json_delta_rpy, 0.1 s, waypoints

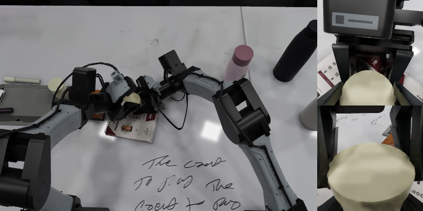R 348 134 39, -42 88 -23, 90 43 -1, 49. L 348 136 86, 40 -69 -60, -85 -52 5, 52. Camera -47 33 900, 42 2 -91, 2 -100 -1

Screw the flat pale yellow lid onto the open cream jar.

{"right": {"position": {"x": -0.3, "y": -2.1, "z": 0.9}, "rotation": {"roll": 0.2, "pitch": 0.4, "yaw": -0.2}, "grip": 0.07}, "left": {"position": {"x": -22.1, "y": -2.2, "z": -4.4}, "rotation": {"roll": -1.7, "pitch": 1.9, "yaw": -22.6}, "grip": 0.48}}
